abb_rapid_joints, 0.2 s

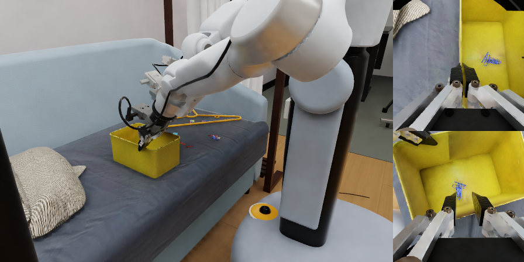R joints 5 87 -84 71 76 -32 11, 451 208 103, 23 42 -88, 95 -31 11, 23. L joints 68 -44 -2 -99 -60 27 -27, 430 307 88, 59 -1 -81, -2 -100 0, 3. Camera -156 846 484, 53 -75 -40, -82 -58 0
T_ROB_R: MoveAbsJ [5.2,87.0,-84.3,70.7,76.4,-31.5,10.8], vmax, fine, tool0;
T_ROB_R: g_MoveTo 23.3;
T_ROB_L: MoveAbsJ [68.3,-44.0,-1.9,-99.4,-59.9,27.3,-26.6], vmax, fine, tool0;
T_ROB_L: g_MoveTo 2.5;

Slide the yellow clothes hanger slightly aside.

T_ROB_R: MoveAbsJ [8.5,82.0,-81.9,77.8,80.6,-36.7,13.5], vmax, fine, tool0;
T_ROB_R: g_MoveTo 24.4;
T_ROB_L: g_MoveTo 0.0;
